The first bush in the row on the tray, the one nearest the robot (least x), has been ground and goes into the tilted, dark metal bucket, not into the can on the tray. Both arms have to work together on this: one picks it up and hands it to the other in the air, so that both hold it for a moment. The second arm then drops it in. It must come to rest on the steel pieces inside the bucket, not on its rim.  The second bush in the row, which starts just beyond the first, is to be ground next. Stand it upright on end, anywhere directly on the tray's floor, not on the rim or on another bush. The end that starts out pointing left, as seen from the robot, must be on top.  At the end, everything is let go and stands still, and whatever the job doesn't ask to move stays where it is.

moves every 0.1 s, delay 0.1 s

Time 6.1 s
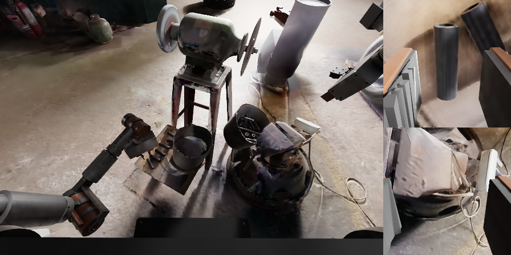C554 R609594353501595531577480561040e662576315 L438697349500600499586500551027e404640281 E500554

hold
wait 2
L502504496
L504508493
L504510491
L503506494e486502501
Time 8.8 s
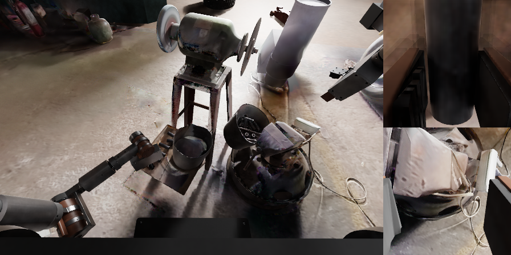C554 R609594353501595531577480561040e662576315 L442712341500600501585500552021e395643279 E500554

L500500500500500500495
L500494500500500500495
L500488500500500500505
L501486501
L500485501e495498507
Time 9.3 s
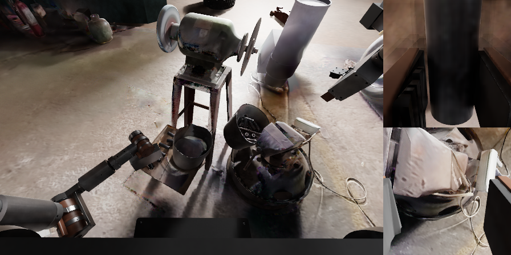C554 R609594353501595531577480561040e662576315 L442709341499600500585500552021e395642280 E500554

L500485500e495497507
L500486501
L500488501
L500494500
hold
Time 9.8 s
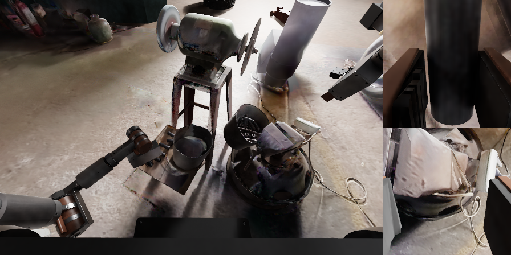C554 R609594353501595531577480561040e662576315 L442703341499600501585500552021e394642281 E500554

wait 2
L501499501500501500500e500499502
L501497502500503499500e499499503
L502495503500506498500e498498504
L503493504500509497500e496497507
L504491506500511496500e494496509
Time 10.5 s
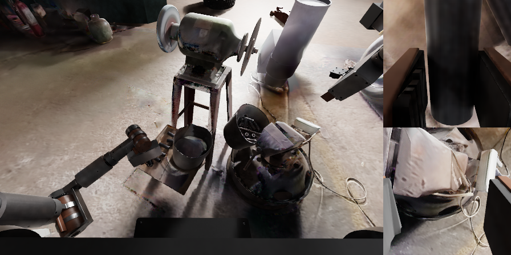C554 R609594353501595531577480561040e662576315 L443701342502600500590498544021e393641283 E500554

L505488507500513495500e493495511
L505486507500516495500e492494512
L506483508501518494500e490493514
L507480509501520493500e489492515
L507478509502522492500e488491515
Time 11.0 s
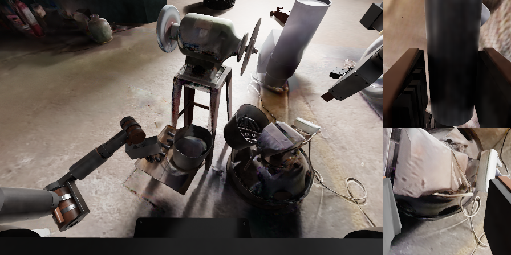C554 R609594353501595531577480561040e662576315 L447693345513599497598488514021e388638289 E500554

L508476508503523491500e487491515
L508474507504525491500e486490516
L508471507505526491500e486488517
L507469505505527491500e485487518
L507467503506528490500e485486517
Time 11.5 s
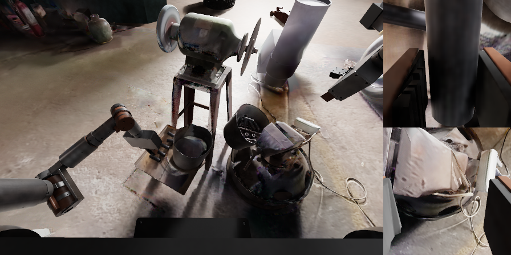C554 R609594353501595531577480561040e662576315 L451679347528596493589472465021e381632298 E500554

L507466503507528489500e484486516
L506465501508528489500e484485516
L505464499509528490500e484484516
L504464497509528490500e485483515
L504463495509527489500e485483514
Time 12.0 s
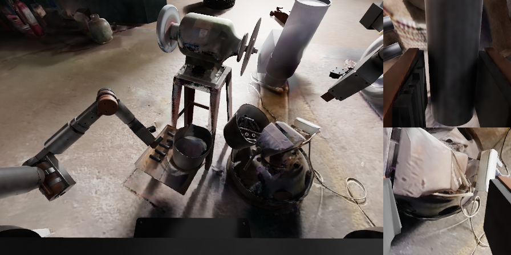C554 R609594353501595531577480561039e662576315 L455661347542590487550465421021e373625306 E500554

L503464493510526489500e484483513
L502465492510526490500e485483512
L501466491510525490500e487483512
L500467490510523490500e487484510
L499470489509522491500e487485509
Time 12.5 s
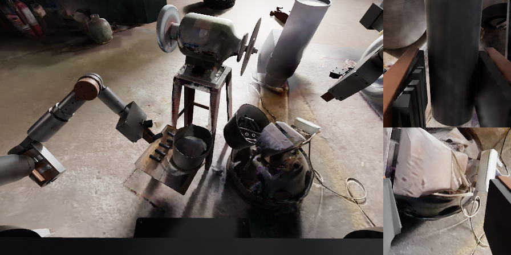C554 R609594353501595531577480561039e662576315 L457643341551583479500476403021e366616313 E500554

L499472489509520492500e489485509
L498474489509518492500e489486507
L497478489507517492500e490488505
L498481491506514494500e492489505
L498483492506511495500e493490504
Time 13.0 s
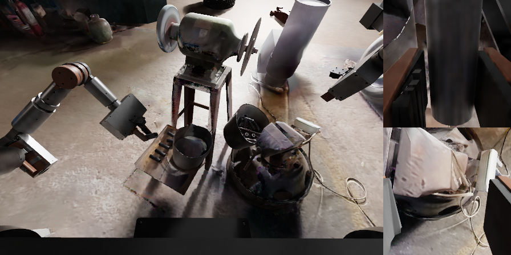C554 R609594353501595531577480561039e662576315 L456630336555579473465492407021e360610316 E500554

L498487493505510496500e494493503
L498491495503507497500e496495502
L499494497501504498500e498497501
L500498499e499499500
hold
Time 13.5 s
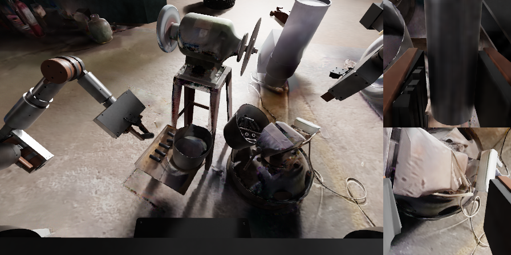C554 R609594353501595531577480561039e661577315 L455625333556577470454499411021e359607317 E500554

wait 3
R493503502500500501500e497502502
R475509509501499504500e487508507
R449516516502497507500e474514514
R424522518502496510500e461519520
R403525516503495513500e450522522
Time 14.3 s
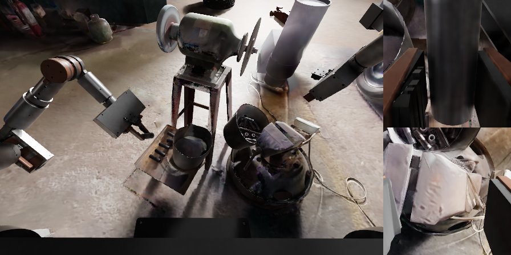C554 R589600359491594533577486562039e651582320 L455625333556577470454499411021e359607317 E500554

R386526509504493514500e440523521
R373524498505490514500e431520520
R365519485506488514500e426516516
R364513470507487514500e424512511
R369508456507486514500e425508505
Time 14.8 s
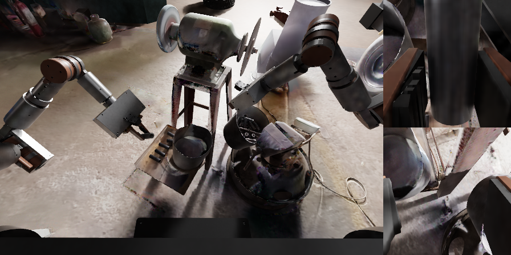C554 R522612357460583539568498574039e618591328 L455625333556577470454499411021e359607317 E500554

R381502446507485513500e430504500
R398498441507485512500e438501497
R418496443507486510500e450498495
R442497453505489508500e462498494
R467497470503494505500e478498496
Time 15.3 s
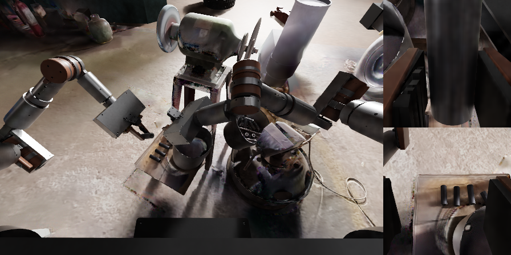C554 R472611330435567535548501588039e590592328 L455625333556577470454499411021e359607317 E500554

R488499489e491499498
R498500498
R500500500
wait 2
R496504501
R493508501
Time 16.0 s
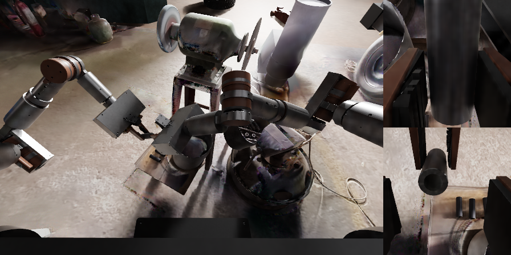C554 R469611328433566535547500588039e585593327 L455625333556577470454499411021e359607317 E500554

R492509500
R494508500
R494507500
R494506501500499499500
R495506501
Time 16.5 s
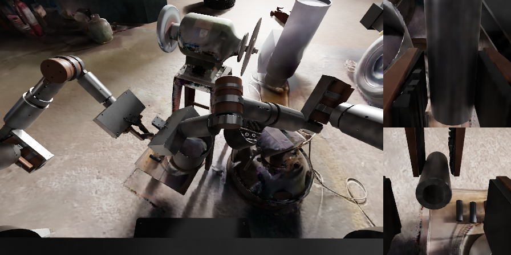C554 R465615329434566535546499589039e583594326 L455625333556577470454499411021e359607317 E500554

R495506501
R496504500
R497503500
R496504501
R496504501
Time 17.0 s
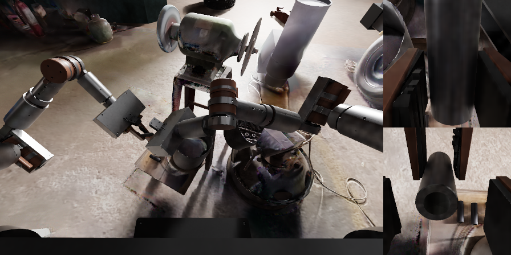C554 R464617329434566535546499589039e582595325 L455625333556577470454499411021e359607317 E500554

R497503501
R498502501
R498502501
R498502500
R498502500500500500495
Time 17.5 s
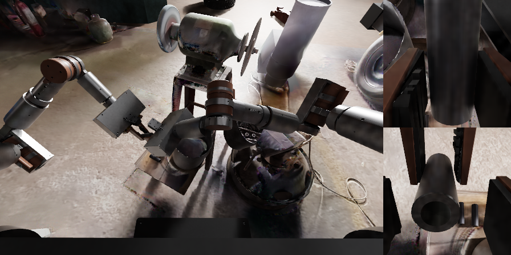C554 R462618330434566535546499589039e581595325 L455625333556577470454499411021e359607317 E500554

R498502501500500500495
R498502501
R498501500
R498501500
R498501501
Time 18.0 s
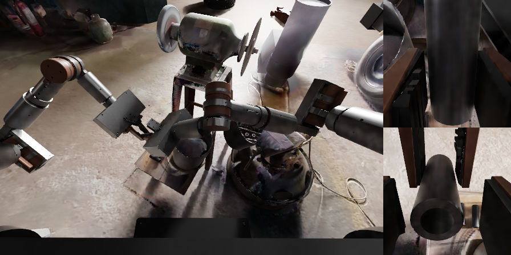C554 R461619330434566535546499589036e581596324 L455625333556577470454499411021e359607317 E500554

R499502501
R498502500
R498502501
hold
R499501500
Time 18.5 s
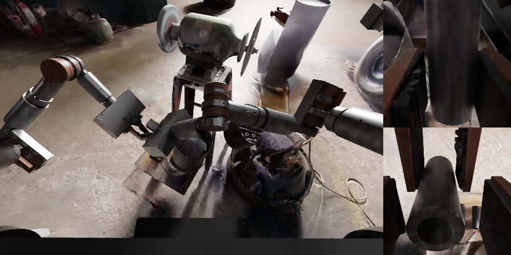C554 R461620331434566535546499589036e580596324 L455625333556577470454499411021e359607317 E500554

R498501500
hold
R500501500500500500495
R500501500500500500495
R500500500500500500490
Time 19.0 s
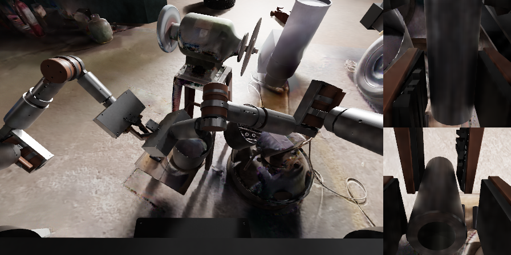C554 R460620331434566535546499589032e580596324 L455625333556577470454499411021e359607317 E500554

R500500500500500500490
R500500500500500500490
R500500500500500500490
R500500500500500500490
R500500500500500500495
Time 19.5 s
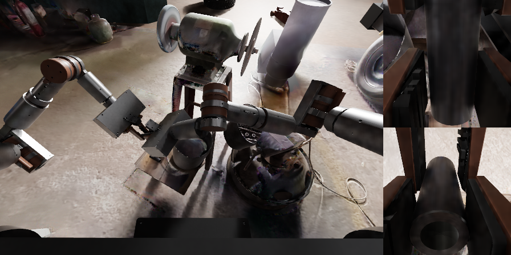C554 R460620331434566535546499589021e580596324 L455625333556577470454499411021e359607317 E500554

R500500500500500500495
R500500500500500500495
R500500500500500500505
hold
hold
L500500500500500500519
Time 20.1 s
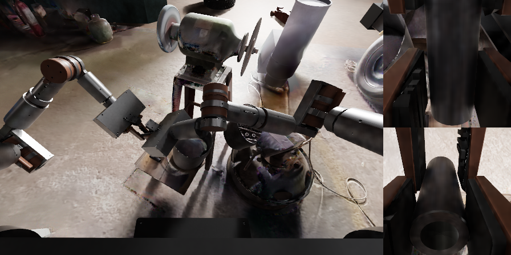C554 R460620331434566535546499589021e580596324 L455625333556577470454499411021e359607317 E500554

L500500500500500500519
L500500500500499500507
hold
hold
hold
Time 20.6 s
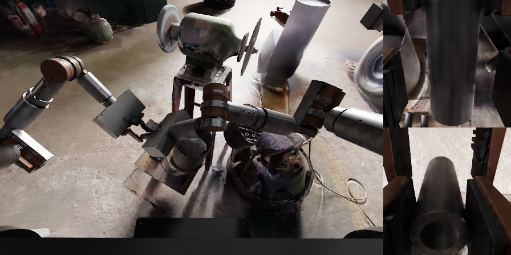C554 R460620331434566535546499589021e580596324 L455625333556577470455499411040e358607317 E500554

R502498499 L498499501
R503497499 L496498502
R503496499 L496498502
R503497498 L496498502
R503497498 L497498502
R502497499 L497498502
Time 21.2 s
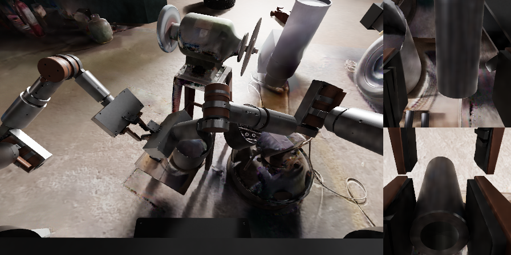C554 R462620329434566535546499589021e581596324 L454624334557577471455499411040e357606317 E500554

R502498499 L498498501
R502499500 L498499501501500500495
R502498500 L498499501500500500495
R502498499 L498499501500500500494
R501498499 L498498502500500500495
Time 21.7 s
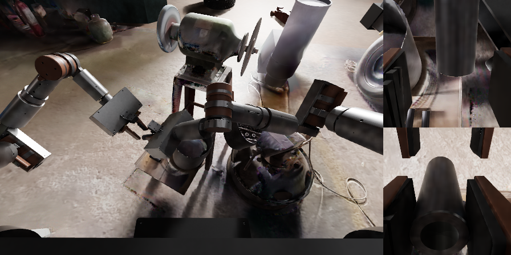C554 R463619329434566535546499589021e581596324 L453624334557577471455499411033e356605317 E500554

R501498499 L498498501e495495501
R502498499 L498499501e494495501
R502498499 L497499501
R501498500 L498499501
R501499500 L498499501
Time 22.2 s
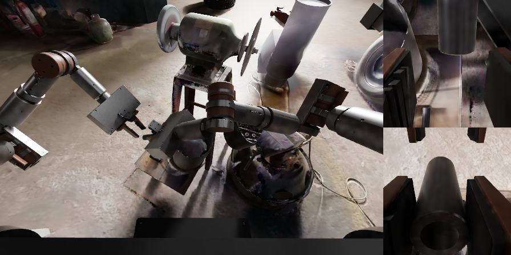C554 R463618329434566535546499589021e582596325 L451623335557577471455499411031e355604318 E500554

R502499499 L498499501
R502498499 L498499501
R501498499 L498499501
hold
hold
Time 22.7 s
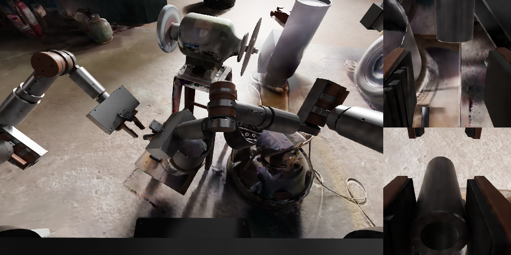C554 R464618328434566535546499589021e584595325 L451623335556577471455499411031e354603318 E500554

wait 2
R505502504499501499500e504500501
R517507515498502497500e513499504
R533514528496504495500e526499507
R550519540494507492500e539498508
R565521547492509491500e549496508
R578520550491510491500e560494507
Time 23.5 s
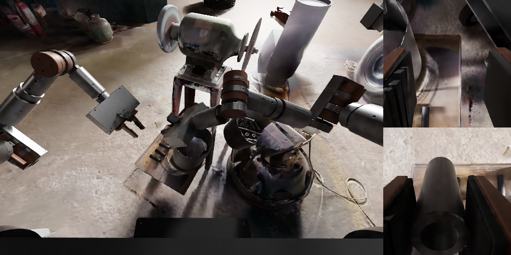C554 R489626345446578533555503583021e603593327 L451623335556577471455499411031e354603318 E500554

R590517551490510491500e567491503
R599511547489511492500e572487498
R604504541489511493500e574483493
R605496534489511494500e573480487
R603488526490511496500e571477481
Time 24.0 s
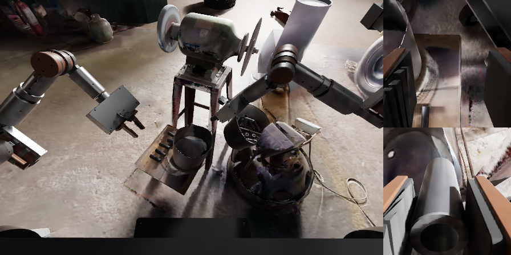C554 R535629364461589524569510572021e634587325 L451623335556577471455499411031e354603318 E500554

R598482518492510498500e567475476
R591478510493508499500e561474473
R581475504494507500500e552475471
R568474501496507500500e543477473
R554477498497505501500e533480476
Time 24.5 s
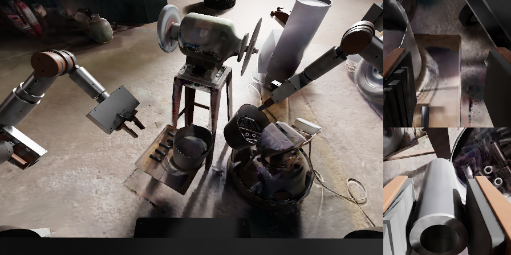C554 R582616368465592518578518559021e663575313 L451623335556577471455499411031e354603318 E500554

R538482497498503501500e524485481
R522489499e513491489
R508496500e505496496
R502499500
hold
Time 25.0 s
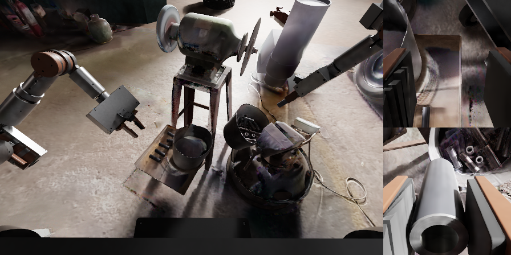C554 R590612367465592517580519557021e670570308 L451623335556577471455499411031e354603318 E500554

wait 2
R499502503e499501501
R494508511500501502500e495505504
R490517523499501504500e489511508
R486527531499500505500e483517512
R483537537499500505500e478521514
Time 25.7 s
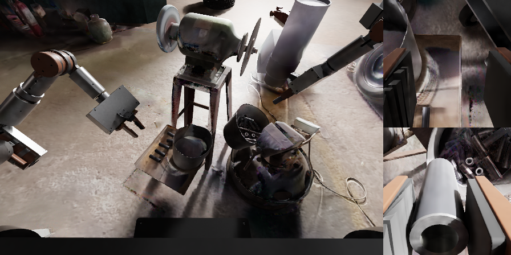C554 R587618377460590518579523557021e666574310 L451623335556577471455499411031e354603318 E500554

R483549540499501504500e474524515
R484559539500501503500e471526514
R487567534e469528513
R490573528499501499500e466528511
R492575521499501497500e466527509
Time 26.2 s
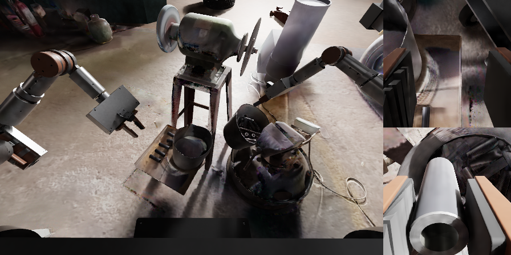C554 R580649398458589519579526556021e652587317 L451623335556577471455499411031e354603318 E500554

R495573513499500496500e468525507
R498567506499499496500e471521504
R500557501499499496500e476518502
R500543498499499496500e482513501
R500525497e489508500
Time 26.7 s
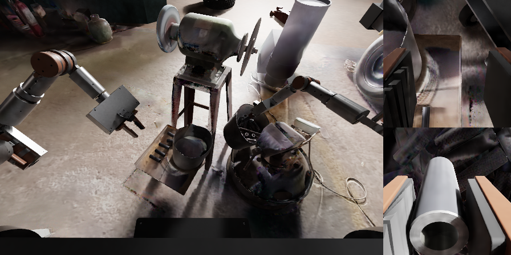C554 R581683400465592517580520557021e639597320 L451623335556577471455499411031e354603318 E500554

R499509499e497503500
hold
hold
hold
hold
R501499500501500500524
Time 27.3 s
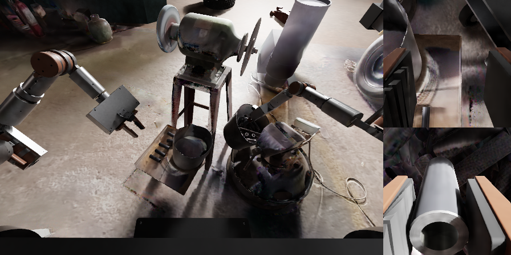C554 R581685400465592516580520557021e636599320 L451623335556577471455499411031e354603318 E500554

R501499500501499500524
R500500499500499500509
hold
hold
hold
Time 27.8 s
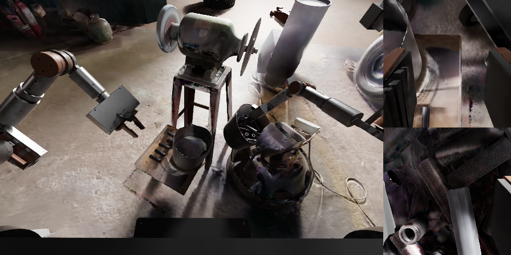C554 R580685400465592517579520558045e637598320 L451623335556577471455499411031e354603318 E500554

hold
hold
hold
R504487503e507492501
R513456508502500500500e523474503
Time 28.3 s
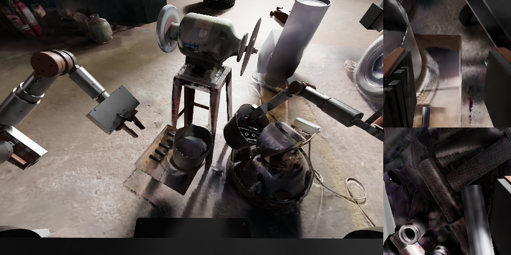C554 R581684400465592516579520558045e641594319 L451623335556577471455499411031e354603318 E500554

R524423508504500500500e541453502
R534408497e552440495
R538413481500500499500e552439487
R534431473498501499500e544449482
R523458479e528467485
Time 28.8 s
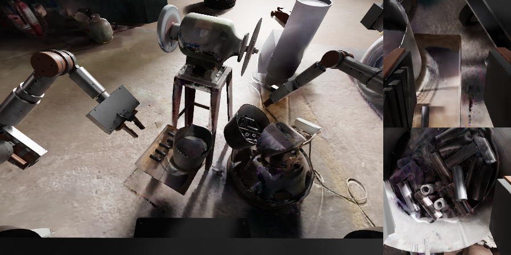C554 R595642395465592518579519558045e658574317 L451623335556577471455499411031e354603318 E500554

R510484491e511487493
R503497498
hold
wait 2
L501500502e501500500
L501501507499496500500e503502500
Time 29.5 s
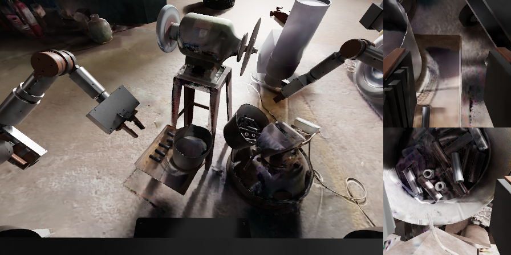C554 R598638393465592519580519557045e664567314 L451623336556577471455499411031e355604318 E500554

L502502513498492501500e504504499
L502503519496488502500e507505500
L502504524495484503500e510507499
L502506529493481503500e512509498
L502508532491479502500e513510498
